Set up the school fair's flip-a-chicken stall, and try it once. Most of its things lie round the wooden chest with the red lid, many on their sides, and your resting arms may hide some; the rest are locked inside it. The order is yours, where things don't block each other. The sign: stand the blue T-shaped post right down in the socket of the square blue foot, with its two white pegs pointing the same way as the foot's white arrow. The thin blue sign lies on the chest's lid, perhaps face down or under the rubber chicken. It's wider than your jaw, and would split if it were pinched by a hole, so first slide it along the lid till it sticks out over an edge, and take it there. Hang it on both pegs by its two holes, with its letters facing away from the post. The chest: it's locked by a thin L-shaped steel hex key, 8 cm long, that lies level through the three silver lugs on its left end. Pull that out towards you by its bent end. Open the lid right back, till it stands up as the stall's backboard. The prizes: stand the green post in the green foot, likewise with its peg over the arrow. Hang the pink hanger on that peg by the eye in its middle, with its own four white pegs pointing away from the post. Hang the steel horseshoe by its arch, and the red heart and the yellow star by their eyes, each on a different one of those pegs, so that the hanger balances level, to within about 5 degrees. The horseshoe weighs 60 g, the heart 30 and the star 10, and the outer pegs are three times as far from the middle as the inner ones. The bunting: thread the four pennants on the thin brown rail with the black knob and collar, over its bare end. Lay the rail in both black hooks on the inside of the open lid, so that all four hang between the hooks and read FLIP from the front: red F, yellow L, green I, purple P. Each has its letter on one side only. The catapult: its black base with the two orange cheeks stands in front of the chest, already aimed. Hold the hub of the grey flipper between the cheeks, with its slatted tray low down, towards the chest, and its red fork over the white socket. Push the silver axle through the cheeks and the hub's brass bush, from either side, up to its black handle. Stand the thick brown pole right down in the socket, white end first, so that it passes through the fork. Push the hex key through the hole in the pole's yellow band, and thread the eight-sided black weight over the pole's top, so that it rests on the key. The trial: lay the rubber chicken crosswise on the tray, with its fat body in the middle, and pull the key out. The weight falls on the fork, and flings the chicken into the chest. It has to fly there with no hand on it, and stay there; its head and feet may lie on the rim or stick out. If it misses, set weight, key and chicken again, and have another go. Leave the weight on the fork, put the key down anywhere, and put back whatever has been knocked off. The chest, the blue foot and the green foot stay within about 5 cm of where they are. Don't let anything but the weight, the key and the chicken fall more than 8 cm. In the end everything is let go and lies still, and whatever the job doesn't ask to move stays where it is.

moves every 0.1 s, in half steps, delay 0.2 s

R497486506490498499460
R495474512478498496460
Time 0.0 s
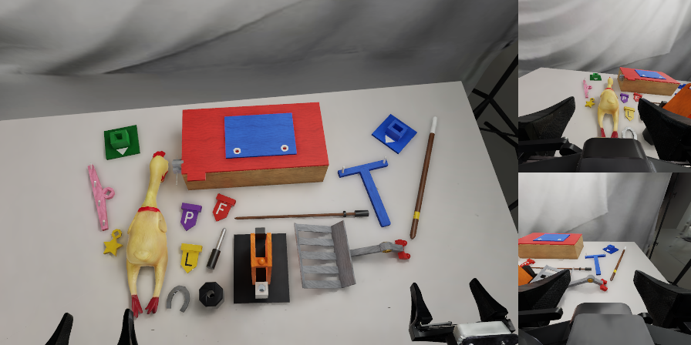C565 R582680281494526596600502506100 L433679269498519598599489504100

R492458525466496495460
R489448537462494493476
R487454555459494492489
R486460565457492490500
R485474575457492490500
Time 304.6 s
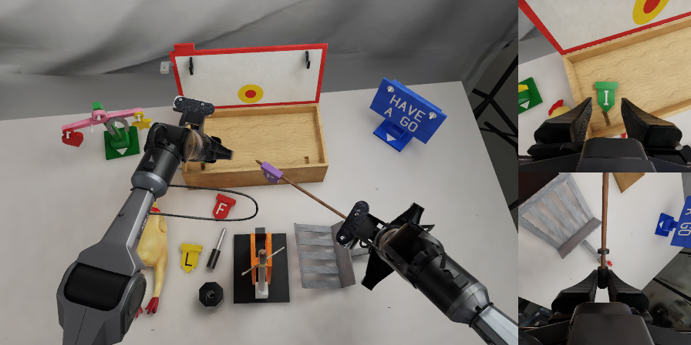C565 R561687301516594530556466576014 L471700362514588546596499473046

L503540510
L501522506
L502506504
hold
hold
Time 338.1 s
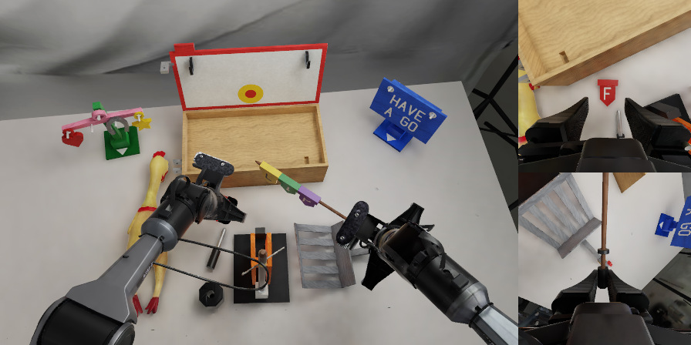C565 R561687301516594530555466576014 L478709331513593534592501462057

L501518494
L501516494
L501516494
L501516494
L501516494
L501516494
L501512494
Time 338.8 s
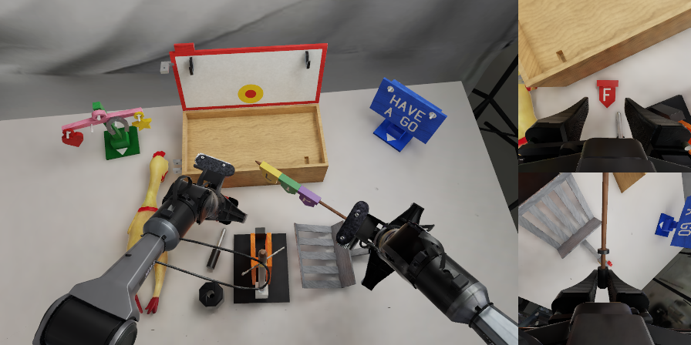C565 R561687301516594530555466576014 L478710331513593534592501462057

L500506496
hold
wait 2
L504520504
L505538508
L505550512
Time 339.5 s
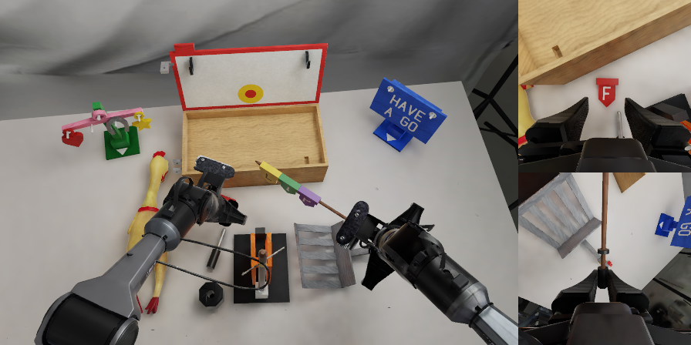C565 R561687301516594530555466576014 L478712330513594533592501462057

L505554512500500498500
L505544510
L503536510
L501520508
L499508506
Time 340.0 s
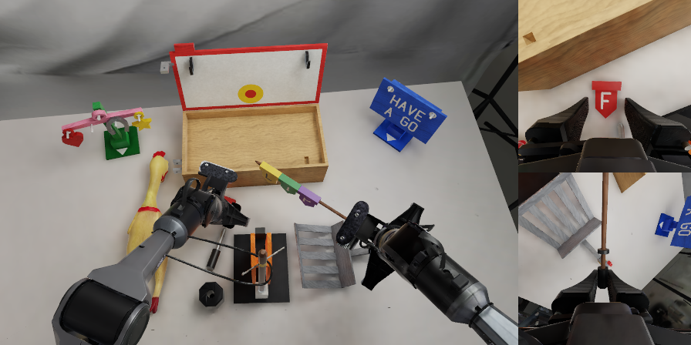C565 R561687301516594530555466576014 L479723332513594532593499463057

L498500504
L498498504
L498498504502502500460
L498498504502502500460
L498498502502502500460
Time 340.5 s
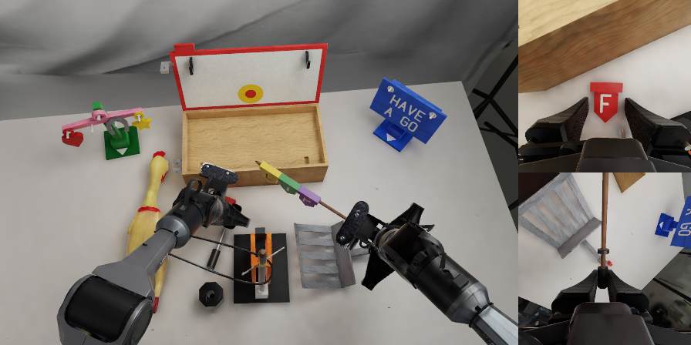C565 R561687301516594530555466576014 L479724332514594532593499463042

L498498502500500500466
L498498502500500500466
L498498502500500500466
L498474502
L498448502
L500422502502502498490
L503400506506502497490
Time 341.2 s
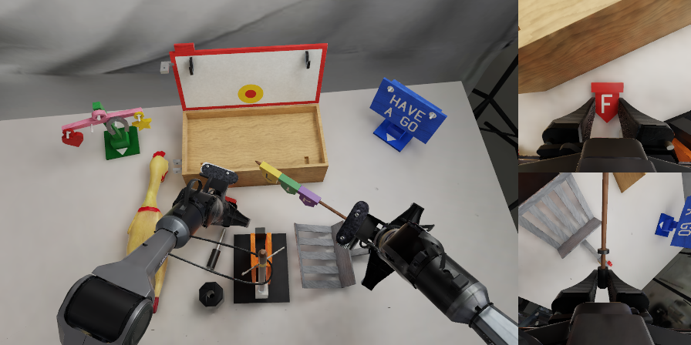C565 R561687301516594530555466576014 L479723332513594531593499462035

L511380507511502493490
L516368505513504489490
L518358502515506487490
L518354498515508485490
L507364511511510487490
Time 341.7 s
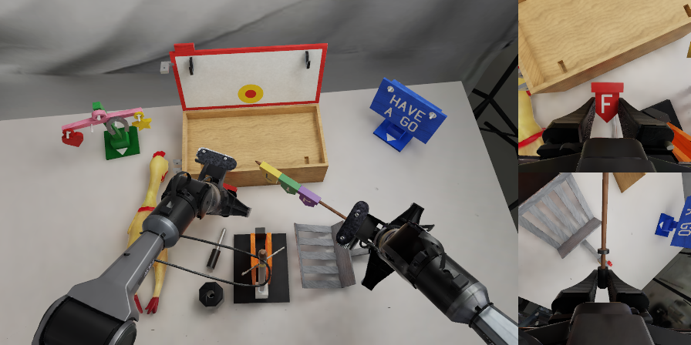C565 R561687301516594530555466576014 L481701333519591537592497462035

L498376524505512490490
L488434543498516502490
L479486552493516509490
L479528552491516515490
L483534537491512513490
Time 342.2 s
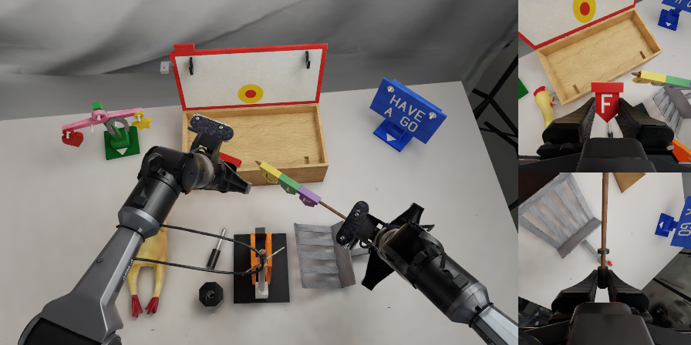C565 R561687301516594530555466576014 L483681339526588539588494454035

L500508526499514510490
L510486521505516510490
L514476521509516511490
L513478515509514511490
L512484505507510509490
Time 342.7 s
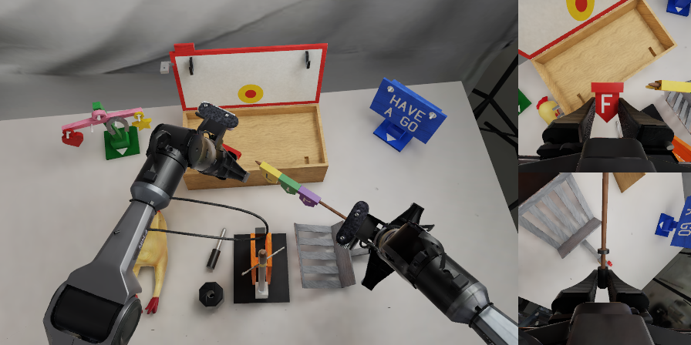C565 R561687301516594530555466576014 L483685346524591535584498447035

L508490497504506504490
L509492493
L509492493
L509490493
L505488494
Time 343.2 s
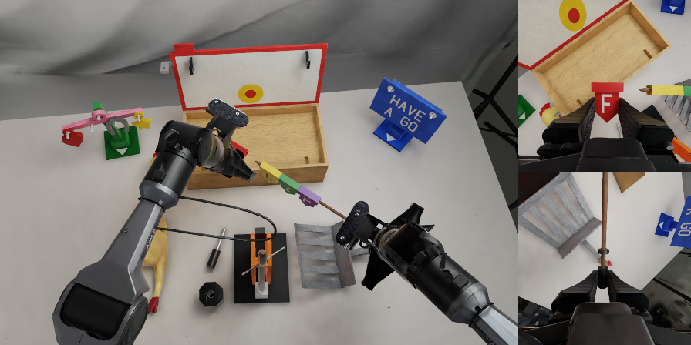C565 R561687301516594530555466576014 L487684346524591535582500443035

L498488498
L494488499
L494486501
L494486503
L494484503
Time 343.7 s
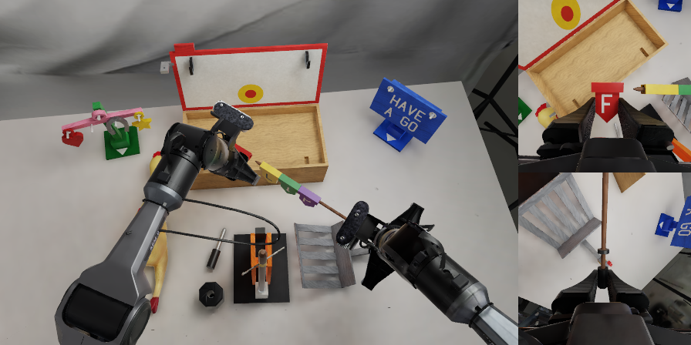C565 R561687301516594530555466576014 L488685344524591534582500442035

L494484503
L494486503
L494484503
L494484503
L494486503
L494484503
L494484503
L498486498510502503490
L501488494516504503490
L502488496516504503490
L502486502512502503490
L498484504508500503490
L494484503
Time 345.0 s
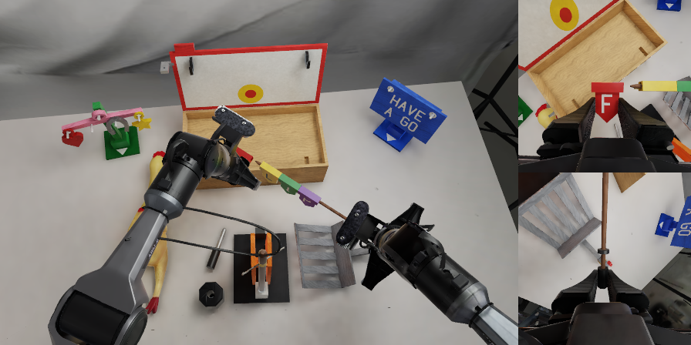C565 R561687301516594530555466576014 L489685343524589538581504441035

L494484503
L496484504
L496486504
L496486504
L496484504
L496486504
L496484504
L496484504
L496486504
L496484504
L496490502
L498494502502500500490
L498492502
L498490502
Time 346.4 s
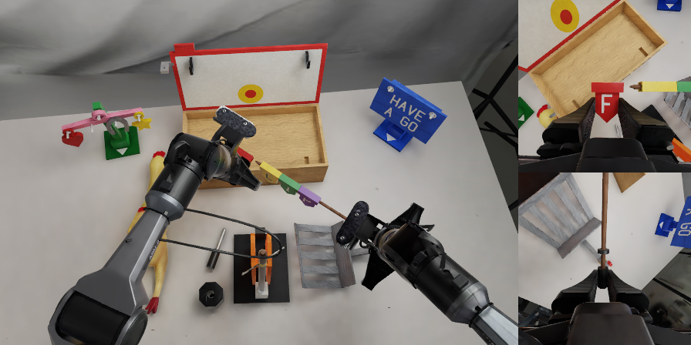C565 R561687301516594530555466576014 L489685343523589539581504442035

L498490502
L498490502
L496488504
L496486504
L496486504
L496486504
L496484504504500502490
L494482503
L494484503
L496484504
L496484504
L496484504
L494486501
L494486501
L494486501
L496486502
L496486502
L494486501
L496486502
L496486502
L494486501
L494486501
L496486502
L496486502
L494486501
L492480503
L490474505
L490476505
L492480503
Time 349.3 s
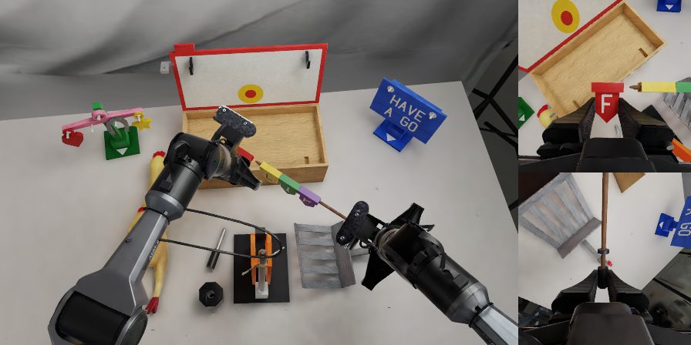C565 R561687301516594530555466576014 L489684343523589539581504442035

L492486503
L492486503
L492486503
L492486503
L492486503
L492486503
L492486503
L494488503
L496490502
L496492502
